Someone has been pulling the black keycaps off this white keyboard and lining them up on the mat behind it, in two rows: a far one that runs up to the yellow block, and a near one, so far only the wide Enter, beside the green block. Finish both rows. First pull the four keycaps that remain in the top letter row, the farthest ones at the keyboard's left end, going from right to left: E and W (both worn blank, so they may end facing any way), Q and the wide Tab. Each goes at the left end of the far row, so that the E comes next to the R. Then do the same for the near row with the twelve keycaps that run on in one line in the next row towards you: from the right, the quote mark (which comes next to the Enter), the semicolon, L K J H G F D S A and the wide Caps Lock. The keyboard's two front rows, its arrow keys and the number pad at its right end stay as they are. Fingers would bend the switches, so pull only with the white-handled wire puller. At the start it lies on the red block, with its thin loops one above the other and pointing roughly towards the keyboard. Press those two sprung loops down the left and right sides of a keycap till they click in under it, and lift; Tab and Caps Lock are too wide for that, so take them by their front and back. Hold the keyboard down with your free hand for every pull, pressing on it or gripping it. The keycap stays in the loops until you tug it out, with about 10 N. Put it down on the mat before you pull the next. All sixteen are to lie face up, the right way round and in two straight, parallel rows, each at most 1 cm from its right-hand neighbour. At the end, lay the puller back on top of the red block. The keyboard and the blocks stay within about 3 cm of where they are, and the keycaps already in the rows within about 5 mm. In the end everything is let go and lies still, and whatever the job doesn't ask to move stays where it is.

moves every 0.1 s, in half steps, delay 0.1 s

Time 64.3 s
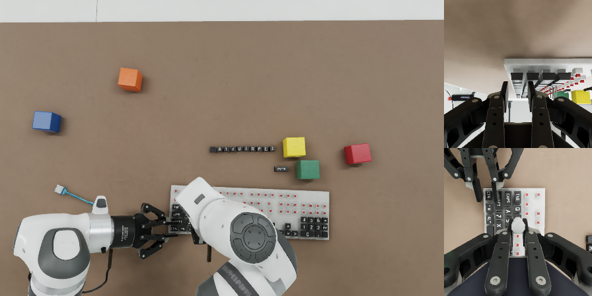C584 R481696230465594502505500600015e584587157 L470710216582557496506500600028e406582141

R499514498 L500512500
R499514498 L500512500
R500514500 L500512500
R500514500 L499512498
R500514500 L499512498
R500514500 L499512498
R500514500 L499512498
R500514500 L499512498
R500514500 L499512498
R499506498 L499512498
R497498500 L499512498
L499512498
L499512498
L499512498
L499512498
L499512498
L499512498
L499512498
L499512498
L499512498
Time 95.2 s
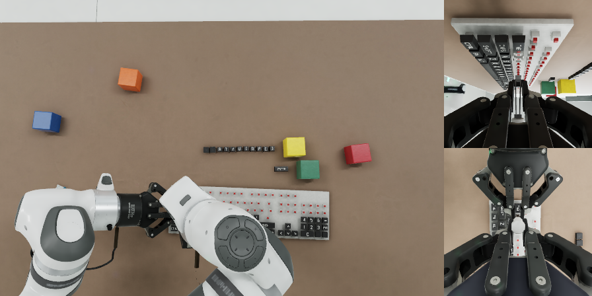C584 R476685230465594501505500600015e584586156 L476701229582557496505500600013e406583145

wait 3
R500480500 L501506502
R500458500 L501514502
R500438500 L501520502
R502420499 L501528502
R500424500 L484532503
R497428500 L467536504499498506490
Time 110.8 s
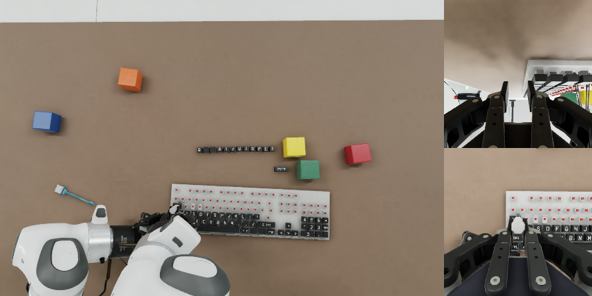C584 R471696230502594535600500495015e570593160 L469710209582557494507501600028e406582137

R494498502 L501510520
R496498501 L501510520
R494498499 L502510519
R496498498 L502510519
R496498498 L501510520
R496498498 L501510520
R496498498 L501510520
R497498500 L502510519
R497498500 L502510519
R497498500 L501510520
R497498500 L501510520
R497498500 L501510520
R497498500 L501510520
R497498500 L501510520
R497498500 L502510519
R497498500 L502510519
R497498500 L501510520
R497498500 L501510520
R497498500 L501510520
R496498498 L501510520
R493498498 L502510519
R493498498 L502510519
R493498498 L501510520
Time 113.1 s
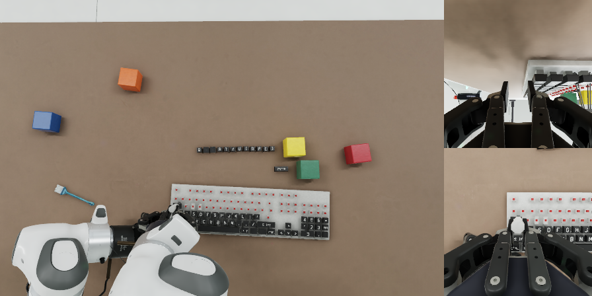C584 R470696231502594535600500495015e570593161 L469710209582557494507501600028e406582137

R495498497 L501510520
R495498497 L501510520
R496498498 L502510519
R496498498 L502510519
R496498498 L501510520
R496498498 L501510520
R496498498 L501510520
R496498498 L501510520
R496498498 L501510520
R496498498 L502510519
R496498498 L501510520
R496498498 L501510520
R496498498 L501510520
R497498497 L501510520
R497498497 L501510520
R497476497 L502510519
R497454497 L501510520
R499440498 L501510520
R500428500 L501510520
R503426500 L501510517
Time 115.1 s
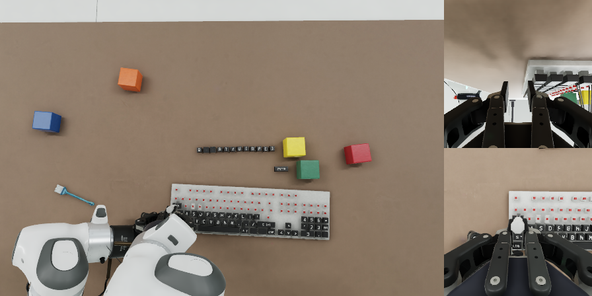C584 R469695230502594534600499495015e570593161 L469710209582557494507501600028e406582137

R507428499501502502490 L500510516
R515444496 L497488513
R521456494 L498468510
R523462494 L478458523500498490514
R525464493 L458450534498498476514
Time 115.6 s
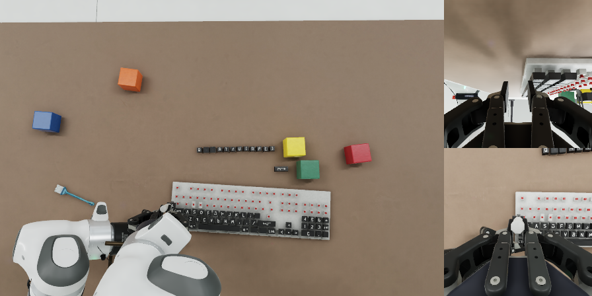C584 R467689231501594534600501495015e570593161 L470709213583556495506499600029e405582140

R525464493 L447450549497500464513
R525464493 L443460557497504461500
R522466492 L458474550496506467500
R518476493 L484482547496508470500
R513490494 L506484539496508473500
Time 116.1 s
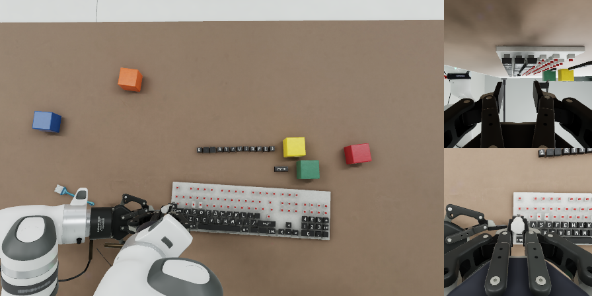C584 R468685231502594534600500494015e571592159 L460703224592538498502499600042e402584150

R510502497 L517480533495508475500
R504508499 L517474527497508477500
R500508503 L514470520498506481500
R495504504 L515468509499504480500
R494500505 L518466500499502480500
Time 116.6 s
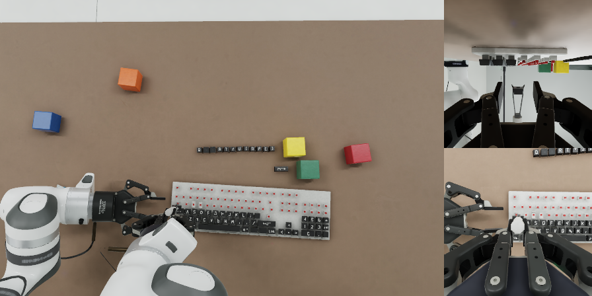C584 R470685230503594534600499494015e572591158 L463704231596528495505501600042e400588164

R493500504 L522466495501502479500
R491500502 L522466492501502479500
R493500501 L523468494501502479500
R494502502 L522468495499502480500
R496502501 L516468495499502483500
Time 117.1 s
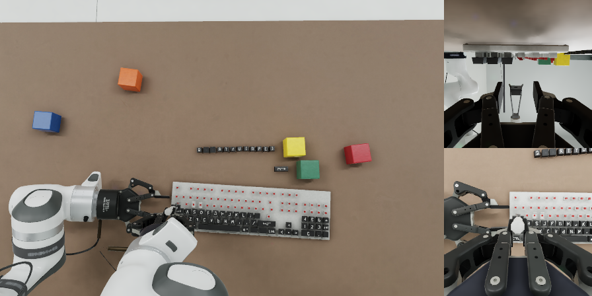C584 R470685230502594535600500494015e573591158 L465704231598520495505500600042e399590168

R497502503 L513468494500502487500
R497502503 L509466492500502490500
R497502503 L508464494501502492500
R497502503 L506464492501502492500
R496502501 L506464492502502493500
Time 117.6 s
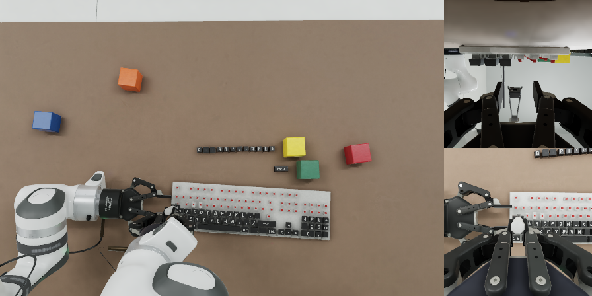C584 R470685230502594535600500494015e573591158 L467704231599517495505501600042e399591171

R496502501 L504470492
R496502501 L502476493
L502482493
L501486494
L499492493
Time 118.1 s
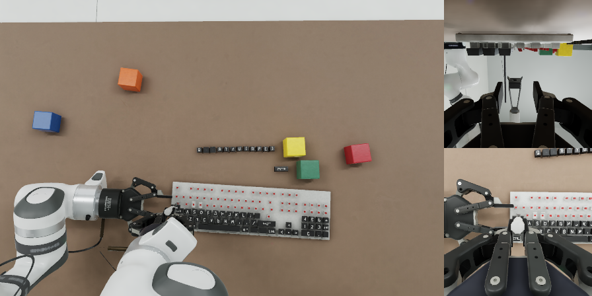C584 R470685230502594534600500494015e572591158 L468700231599513494506499600042e398591170

L498496491
L498502491
L498504491
L499504496
hold
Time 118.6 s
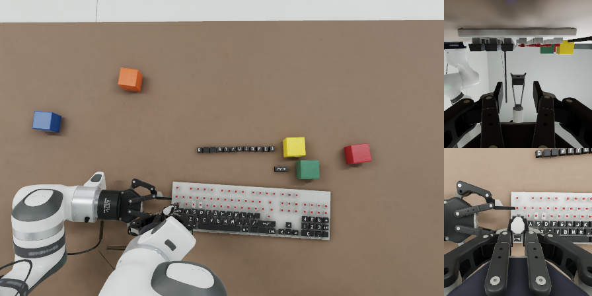C584 R469685230502594534600500494015e572591158 L467700230599514494506499600042e399590168

hold
L500502503
L500502503
L500502503
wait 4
L501500502500500500460
L501500502500502500460
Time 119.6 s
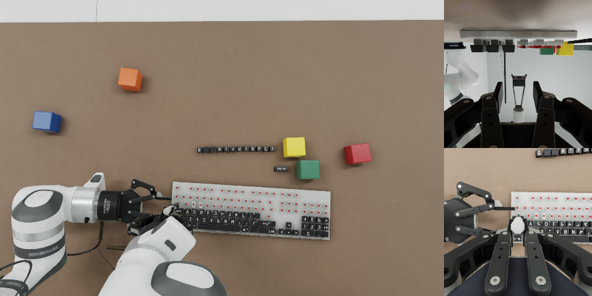C584 R469685230502594534600500494015e572591158 L467700230599514495505500600041e399590168

L501500502500502500460
L501500502500502500475
L501500502500502500486
L501500502500502500486
L501500502500502500486
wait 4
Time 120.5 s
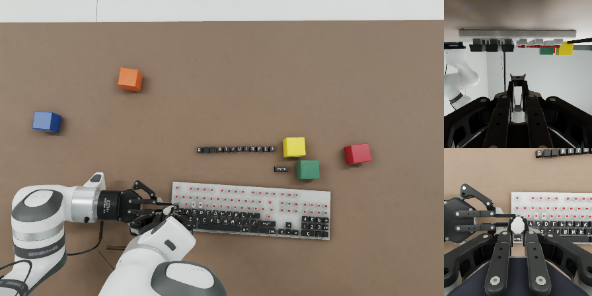C584 R469685230502594534600500494015e572591158 L467700230599514495505500600013e399590168

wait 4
L492502499
L483502498
L470502501
L457502501
L451502504
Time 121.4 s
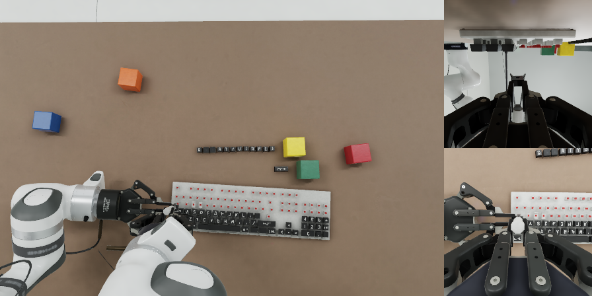C584 R469685230502594534600500494015e572591158 L466700230599515493507500600013e398590168

L451500504
L453494531498496501490
R504500502 L451490558499494506490
L463488553499494506490
L485498564499496506490
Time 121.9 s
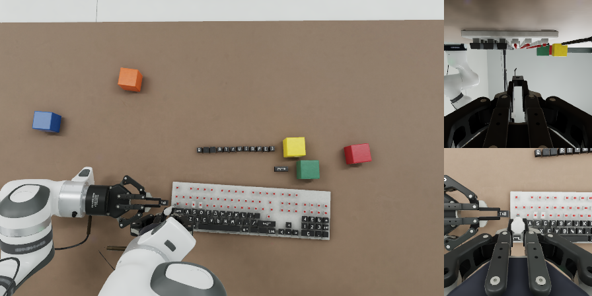C584 R469685230502594534600500494015e572591158 L459698236598517495505500600013e397590168

L504510571499496508490
L519518583499496508490
L521522570499498506490
R507500502501490502490 L534530573499498506490
R513498500501480502490 L540540578499496506490
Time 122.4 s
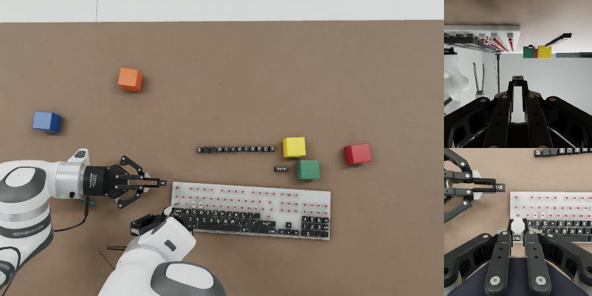C584 R470685230502594534600500494015e572591158 L460697247597523496504500600013e397591171

R522498498501470502490 L548544585498496507490
R526494497501472502490 L542538574498494504490
R539492494500470500490 L547544573498494504490
R546490491500468500490 L551550572500492503490
R553490485498464501490 L556558575499492506490
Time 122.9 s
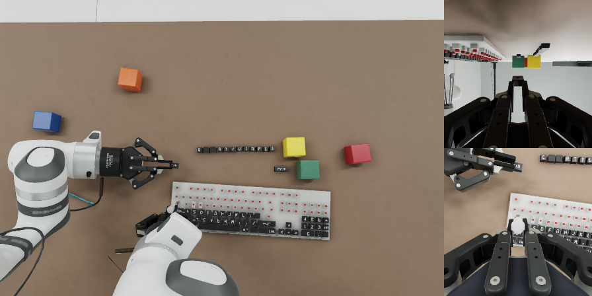C584 R472686231497593535599499511015e576589156 L469702260596529497504500600013e400596179

R543490483497472503490 L545548559500492503490
R554490481497466503490 L539554548498492504490
R565490478498458501490 L533560540498492507490
R578490478500450503490 L521550529498492504490
R589490479500448503490 L515536521498492501490
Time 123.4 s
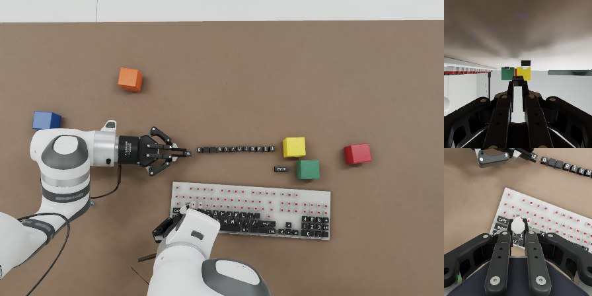C584 R480686230490594533595499531015e582586152 L475709266594534498502500600013e402600184

R594488480500446503490 L505524516499492498490
R594488480501446502490 L501518514499494498490
R593488481503446503490 L500520513500494497490
R590490481503446503490 L502526512500494497490
R587490480503446503490 L502526509
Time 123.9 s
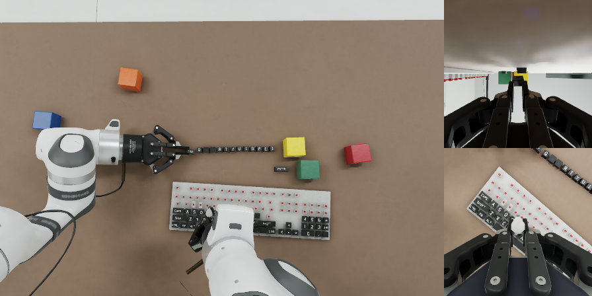C584 R497686229479594525577500564015e593582141 L477711268594535499501500600013e403602186

R584492480503444503490 L501522507
R579492477504444505490 L501516507
R575492475504444505490 L501514507
R572494475504446505490 L501512507
R564494474502452506490 L501512507
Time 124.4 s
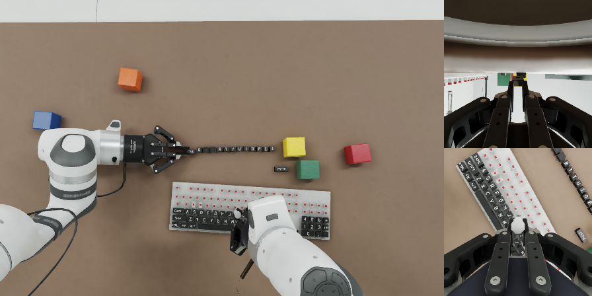C584 R511687228472594518553500585015e601580135 L477713268594535499500501600013e403603187

R551494474501460504490 L501512504
R540494473498464504490 L501510504
R531494475498468504490 L501506502
R522496477498470504490
R519494479499474506490
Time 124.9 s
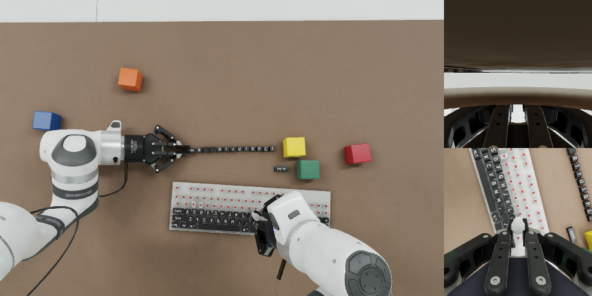C584 R522689227469594511530499595015e607580133 L477714269594534501499500600013e403603188

R515494480499478506490
R512496480498474507490
R509498480497470505490
R508498481497466505490
R503496485497472505490
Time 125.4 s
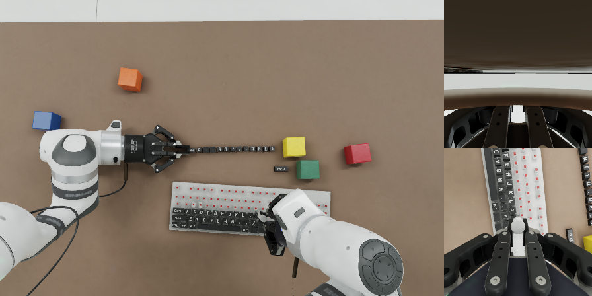C584 R526691225468595506515499599015e608580134 L477714269594534501499500600013e403604188

R497492487498482507490
R491488489499490506490
R490488490499492506490
R490488490499494506490
R491488492499494506490
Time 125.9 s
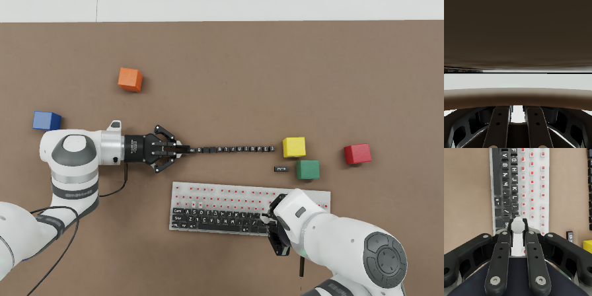C584 R526691225467594504509499600015e609580134 L477714269594534501499500600013e403604188

R494488492498496504490
R496490495
R497490497
R499494498
hold
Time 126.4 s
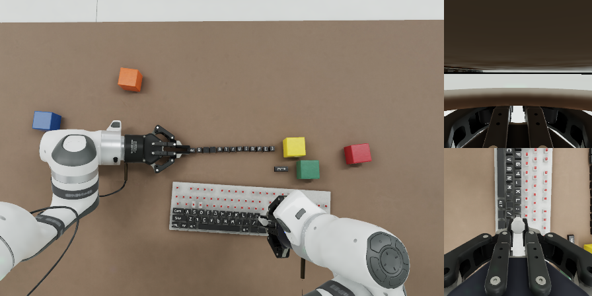C584 R525690224465594502507500600015e609580134 L477714269594534501499500600013e403604188

hold
hold
hold
L500500500498500501515
L500500500498500501515
L500498500498500501515
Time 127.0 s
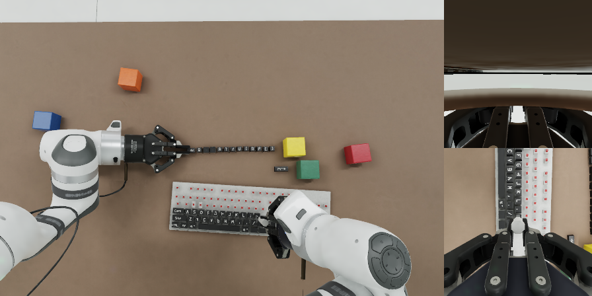C584 R525689224465594502507500600015e610580133 L477714269594534501499500600021e403604188

L502492499500500500507
R498506501 L500474500
R498510501 L500462500
R498512501 L513442484500502503500
R500516500 L528420467499504508500
R500516500 L526420466499504508500
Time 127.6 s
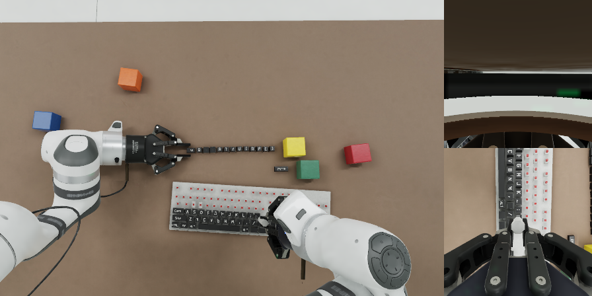C584 R525690223465594502507500600015e610580133 L479714268594534500500499600028e404603187

R501516502 L534428447499502511500
R500514503 L540440429499502514500
R499512506 L547448415496502514500
R499512506 L537452426496500511500
R499512506 L539456427496498511500
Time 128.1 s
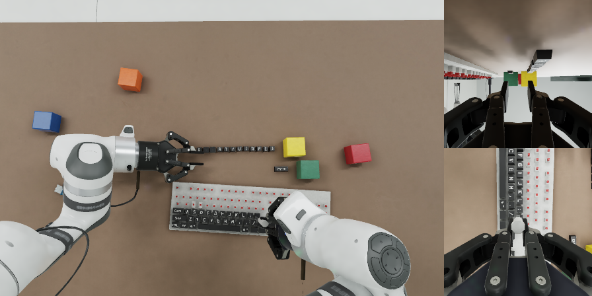C584 R525690223465594502506501600015e610580133 L489708260591541497504498600028e408597179

R499512506 L540458426498498510500
R499510506 L546462421498498510500
R498508504 L537462431496498508500
R498504504 L537464428498498510500
L537466426498498510500
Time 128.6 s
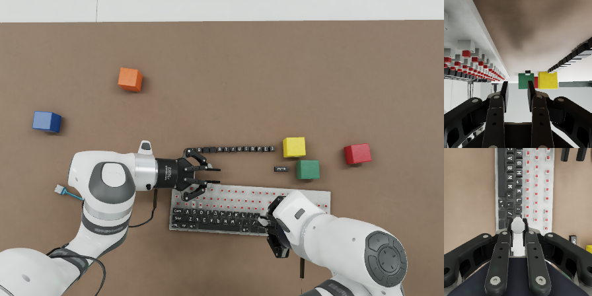C584 R525692224466594502507500600015e609580134 L499707248589546496505499600028e411593172

L544468421498498510500
L534468431496498508500
L530472429498498510500
L524474434499498508500
L521476437498498507500
